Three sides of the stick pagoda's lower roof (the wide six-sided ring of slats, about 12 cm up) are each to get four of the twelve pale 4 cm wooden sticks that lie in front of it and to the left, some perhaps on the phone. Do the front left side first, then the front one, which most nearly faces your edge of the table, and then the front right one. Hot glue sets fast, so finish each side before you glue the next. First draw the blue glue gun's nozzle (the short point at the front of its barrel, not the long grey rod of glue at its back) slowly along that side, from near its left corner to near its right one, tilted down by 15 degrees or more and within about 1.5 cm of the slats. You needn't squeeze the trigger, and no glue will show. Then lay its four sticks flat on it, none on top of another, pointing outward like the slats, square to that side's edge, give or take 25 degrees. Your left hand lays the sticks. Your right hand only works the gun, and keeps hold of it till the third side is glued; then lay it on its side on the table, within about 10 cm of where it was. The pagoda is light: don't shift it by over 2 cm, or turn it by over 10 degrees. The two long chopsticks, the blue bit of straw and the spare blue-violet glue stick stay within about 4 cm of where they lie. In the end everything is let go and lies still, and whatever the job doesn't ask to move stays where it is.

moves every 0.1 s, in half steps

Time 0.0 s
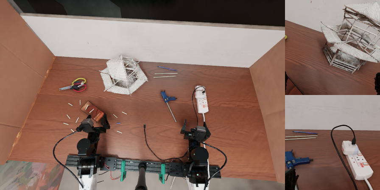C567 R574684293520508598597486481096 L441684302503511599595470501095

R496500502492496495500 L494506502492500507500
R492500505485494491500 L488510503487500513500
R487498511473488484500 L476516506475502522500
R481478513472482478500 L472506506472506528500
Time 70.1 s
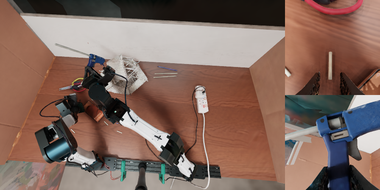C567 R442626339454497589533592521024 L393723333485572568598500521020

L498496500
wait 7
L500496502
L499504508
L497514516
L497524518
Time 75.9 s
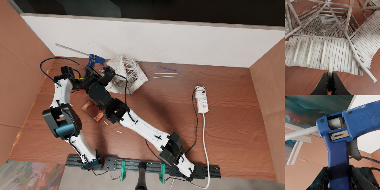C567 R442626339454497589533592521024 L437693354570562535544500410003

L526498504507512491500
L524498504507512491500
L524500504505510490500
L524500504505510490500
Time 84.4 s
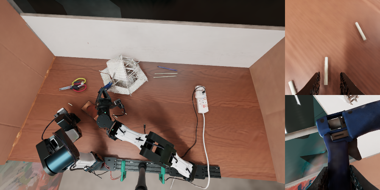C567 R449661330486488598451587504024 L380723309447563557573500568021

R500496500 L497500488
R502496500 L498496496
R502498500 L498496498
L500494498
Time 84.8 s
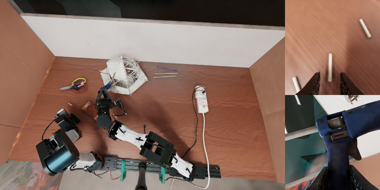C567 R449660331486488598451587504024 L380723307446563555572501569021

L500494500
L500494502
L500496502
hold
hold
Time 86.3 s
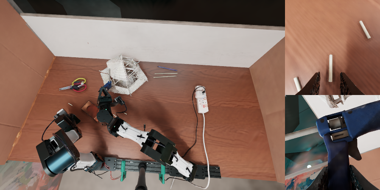C567 R447667335476496597464593495024 L379722307445562556572501569021

R480522505495482488490
R484518501495486490490
R486516501495488492490
R494510498498494494490
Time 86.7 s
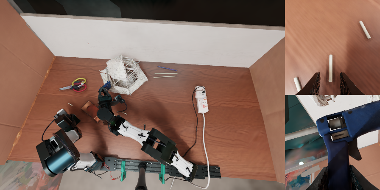C567 R445670336470500595470595490024 L379722307445562556572501569021

R498508498
R504508500500502496490
R508508499498506494490
R512510501497508492490
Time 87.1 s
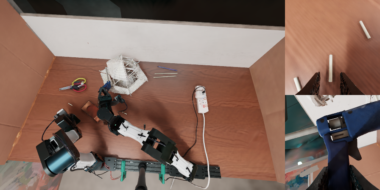C567 R445671336470502595471595489024 L379722307445562556572501569021

R514510501499510492490
R516504501502512494490
R518506499501514492490
R518506497501514488490
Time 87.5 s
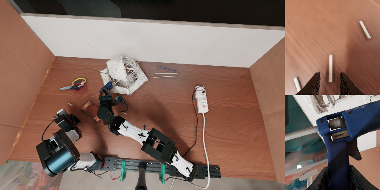C567 R447672337475502597472596490024 L379722307445562556572501569021

R518508497501514488490
R516508495501512486490
R514508493499512486490
R513510491499512484490
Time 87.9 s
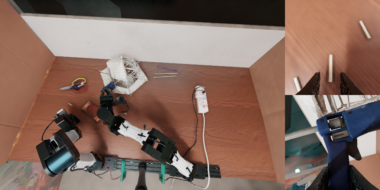C567 R450672337480503598475597492024 L379722307445562556572501569021

R513506491501512484490
R511504491501510484490
R511506489501510482490
R509506489501510480490
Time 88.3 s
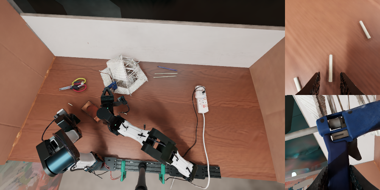C567 R452673338485504599480598493024 L379722307445562556572501569021

R509506489501510480490
R509506489501508480490
R507506487501508480490
R507506487500508478490
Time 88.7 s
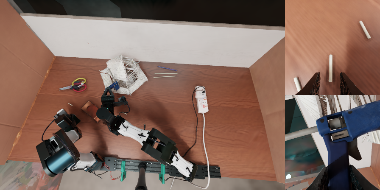C567 R454674338489505599487599494024 L379722307445562556572501569021

R507508487500508478490
R505508488500508478490
R505510486498506476490
R505512486498506476490 L494508504
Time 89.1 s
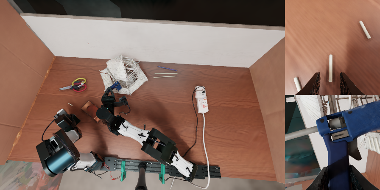C567 R455674338493506600495600494024 L379722307445562556572501569021

R503510486498506478490 L489518511
R503510486498506476490 L487526513500498500500
R503510484498504474490 L485534513
R501510484498504472490 L485524515
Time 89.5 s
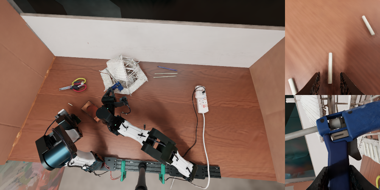C567 R457676338496507600502600493024 L379726308446563555572501569021

R501510484498504470490 L487518513
R501510484498504470490 L489510509
R501510484498504470490 L490506507
R501510484498502470490 L492506507
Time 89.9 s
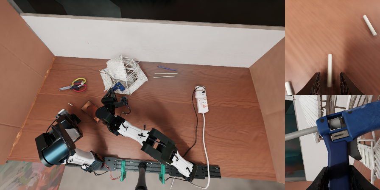C567 R458678338498510600516598491024 L378727309445562556572501569021

R499510482498502470490 L492506507
R499512482498502468490 L490506507
R501512482498502466490 L490506505
R501514482498502466490 L494504502500498500495
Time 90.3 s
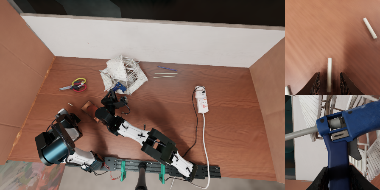C567 R458679337500511599528595489024 L377727310445562556572501569020

R501514482496502466490 L498502500500498500495
R501514482496502470490 L500500500500498500493
R501510482498502474490 L500500500500500500493
R501492482503504484490 L500500500502500498495
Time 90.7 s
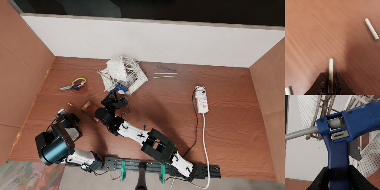C567 R459681337501513599539591487024 L377727310444562555571502570009

R501482480505506492490 L500500500502500498495
R500466474510508499490 L500500502502500498495
R500456470512510505490
R502460470510510503490
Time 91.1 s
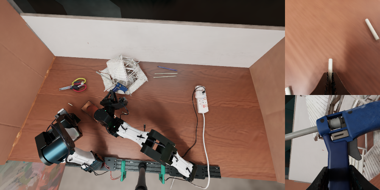C567 R459678335504509600537593490024 L377727310444562555571501570003

R504462470508508503490 L500496502
R504462472508508503490 L498492502502500502500
R504464474506506504490 L498490502502500502506
R502470474506506502490 L498490504
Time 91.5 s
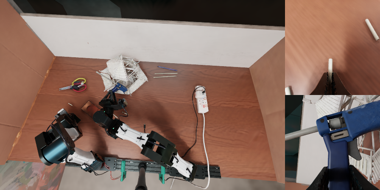C567 R459673333507505600532595493024 L377727310444562555571501570003

R500474476504506502490 L498486504
R500476476504504500490 L496484504
R500474474504504502490 L496482506504500504500
R500474476 L496482504504500504500
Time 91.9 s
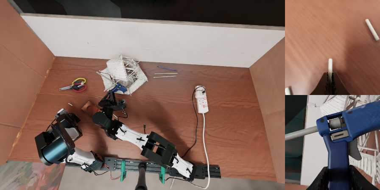C567 R459671332508503600529595495024 L377727310444562555571501570003

R499480480 L498482504504500504500
R499486482 L498482504504500504500
R499490484 L496482504504500504500
R497490484 L498482504504500504500
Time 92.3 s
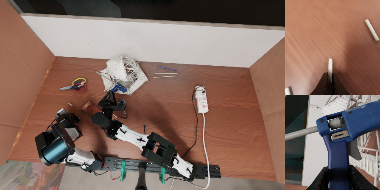C567 R459670331509503600529596495024 L377727310444562555571501571003

R497490484 L498484504
R497490486 L498488502
R499494492 L500496500
R502498498
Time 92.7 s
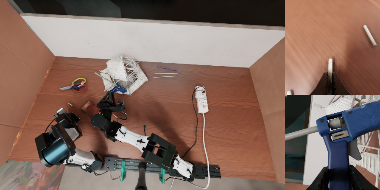C567 R459668329509502600530595495024 L376725310443560556571501571003

hold
R500504500
R500504500
R500504500
R500504500
R500504500
R500504500
R500504500
R500504500
R513486483498498496490 L498488502502500504500
R524470466496494494490 L496474506506500506500
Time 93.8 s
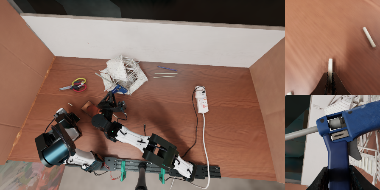C567 R460669328509503600533594494024 L376724311443559557571500571003

R546454465492490495490 L503462508506502506500
R560446472490488501490 L509460507502504504500
R549460485492490507490 L510474505
R548472493493488509490 L527474518500512500500
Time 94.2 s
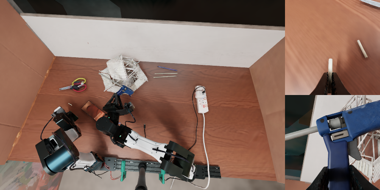C567 R470659321505507600536593491024 L377717311442556559571500570003

R558490498488488503490 L544468531500520500500
R558496504486490503490 L547464535502520502500
R565482508489490509490 L553462540504524504500
R567478507489488511490 L561468540502526504500
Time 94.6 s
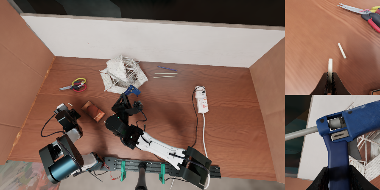C567 R481656320500514599539591487024 L384711316447554566578499563003

R561486508489490509490 L559474538500524502500
R561488514487490509490 L561472536500524502500
R563494516484488507490 L563470536500524502500
R559498518486490505490 L557466536502524504500
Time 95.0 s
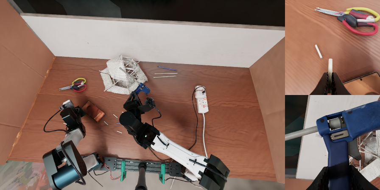C567 R494653321496521598538591482024 L394707321455553572585499553003

R558498524484490505490 L557462538504524504500
R560504528480488501490 L561460540504526504500
R554510528480488501490 L557458538506524504500
R550510535478486502490 L561452540506526506500
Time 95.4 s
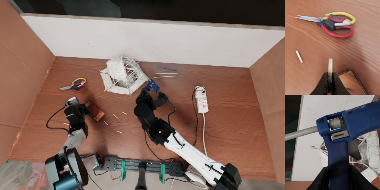C567 R506652325494530595539588475024 L403702325464551578590499543003

R551514539474484500490 L567452540506526506500
R539510539478486500490 L559458536504524506500
R527492544482484501490 L561456536506524504500
R523484549482480501490 L569454535504526504500
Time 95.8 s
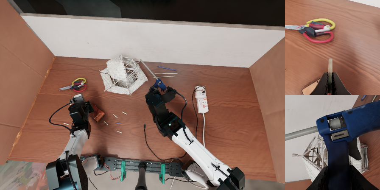C567 R516656330491545589543582463024 L413697329473549583595499532003

R519486547484482499490 L562458532504524504500
R512502551482480497490 L564452532506524504500
R506520556476478496490 L568452529506526504500
R506522554480480495490 L562456528506524504500
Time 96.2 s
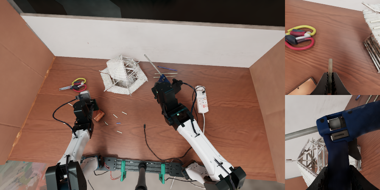C567 R522656335487555583548577457024 L424692332483546587598498520003

R502520556482478497490 L566454528506524504500
R502518556480476497490 L574456525504526504500
R502514552484478497490 L568460523504524504500
R497518550484478497490 L572462523504524504500
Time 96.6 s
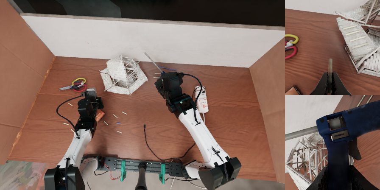C567 R525659341481564575554570453024 L434687335493545589600498508003

R497518550484476497490 L580470521500528504500
R497516548488478499490 L571476519500524504500
R499518546490478501490 L569488519496524504500
R497518540488478501490 L567502519492524505500
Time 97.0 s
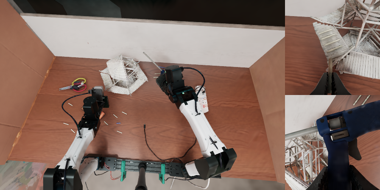C567 R526661346476570568559566453024 L445685336504545589600499496003

R497516542490480501490 L567510519490524505500
R496514536494486502490 L549510517492518505500
R496514532494488502490 L537514519494514504500
R498514528494488502490 L528516522494510504500
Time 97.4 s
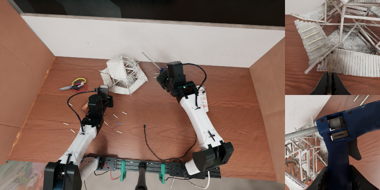C567 R526662349472572563563564455024 L452688337510549587599500489003

R500514530494490502490 L528518524494510504500
R500514528494492502490 L526512524496510502500
R500514528496492502490 L524506524498508502500
R500514528496494502490 L522506523498508502500
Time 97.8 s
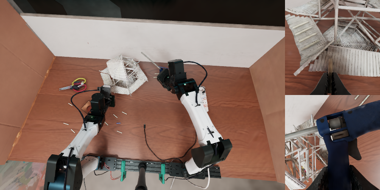C567 R526663350469573561564563456024 L454691339512552585599500487003

R502514526496494502490 L522506523498508502500
R502514526496494502490 L522506523498508502500
R502514526496494502490 L521504521498508502500
R502514524 L519500517498508502500
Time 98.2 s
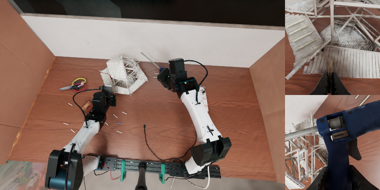C567 R526664351468574559565563457023 L455693340513553584599500485003

R502512522 L515496515500506502500
R502512522 L513496513500506502500
R502512522 L513498511500506502500
R502512522 L513498511500506502500
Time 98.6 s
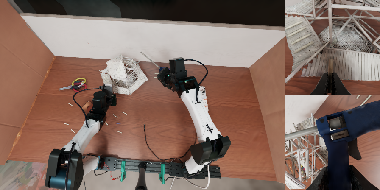C567 R526664352467574559566563458023 L456692341513553584599500484003

R501512516 L511498509
R501506508 L506498506
R498498504 L504500504
R500496502
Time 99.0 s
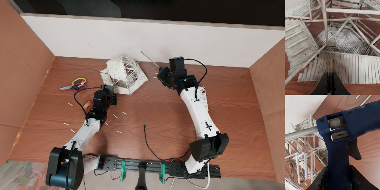C567 R526665353467574558565563457023 L457692342515553584598501483003

hold
hold
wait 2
L500502506
L503506512504500500500
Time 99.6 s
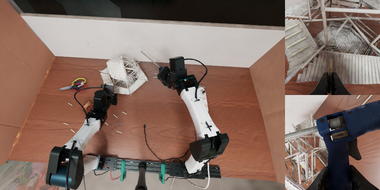C567 R526665353466574558565563458023 L457692343515552584598501482003

L505508516
L505512516504500500500
L503512512
L503510512
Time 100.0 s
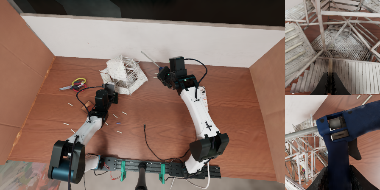C567 R526665353466574558565563457023 L458694345515550585598501482003

L500512506
L498512504
L496512500498498500500
L496516498
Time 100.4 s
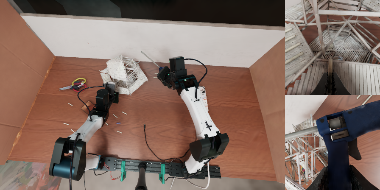C567 R526665353466574558565563457023 L459695347516550585598501481003

L496514496
L496514496
L496510496498498500514
L496510496496498500510
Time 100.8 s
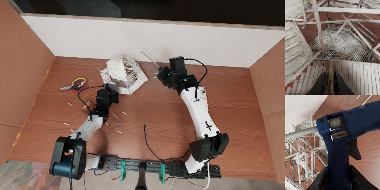C567 R526665353466574558565563457023 L459696347516550585598501481012

L496510496
L496510496
L496508496
L496508496
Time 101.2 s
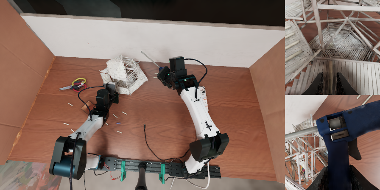C567 R526665353466574558565563457023 L459696346516551585598501481013

L496506496
L496504498
L498504498
hold
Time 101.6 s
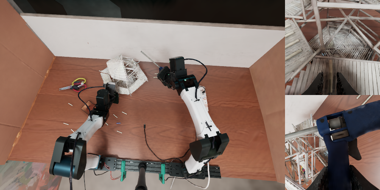C567 R526665353466574558565563457023 L459696346515551584598501482013

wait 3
L500490498504498500500
L500480498506498500500
L500468498510500499500
L500454498512500499500
L500448496514500497500
L500446496516500497500
L494456476512498497500
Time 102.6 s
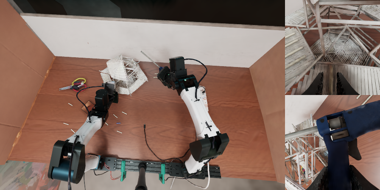C567 R526665353466574558565563457023 L459691346516547587598501482013

L487466457508496497500
L472482436502488496500
L457500427498482494500
L458506439498480494500
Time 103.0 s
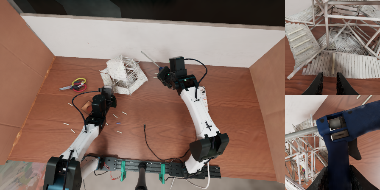C567 R526665353466574558565563457023 L456688337514547587599499485013

L446512446498476494500
L432520447496470494500
L435522452496472496500
L433526457496470496500
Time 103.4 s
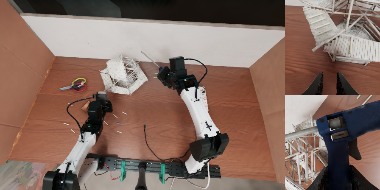C567 R526665353466574558565563457023 L448691330504549587600496497013

L427530455494468496500
L433530458494470498500
L431528459494470498506
L427532455494468498506
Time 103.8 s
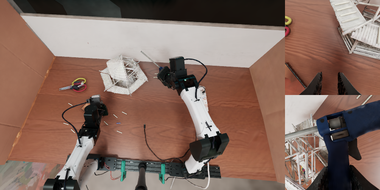C567 R526665353466574558565563457023 L438695324492552585599496512017

L433532457494470498500
L435532454494470498500
L432532451494468498500
L439530454496470498500
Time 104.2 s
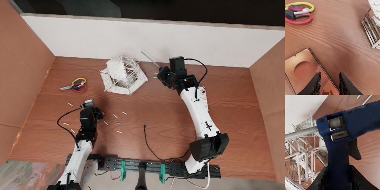C567 R526665353466574558565563457023 L429699319481555581597495526019

L439532452496468498505
L434536446494466498505
L440532448494468500500
L440532446494468500500
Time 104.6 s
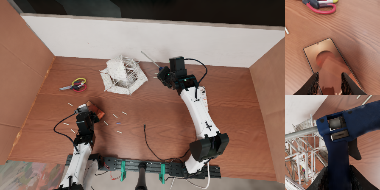C567 R526665353466574558565563457023 L419704311468558575591496542023

L436534442494466500500
L442534446494468500500
L446534442494466500500
L443534436494464498500
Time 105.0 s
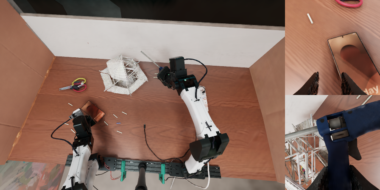C567 R526665353466574558565563457023 L410708304457561566582497557023

L448532439494468500500
L450532437494466500500
L449532431492462499500
L454526437494466500500
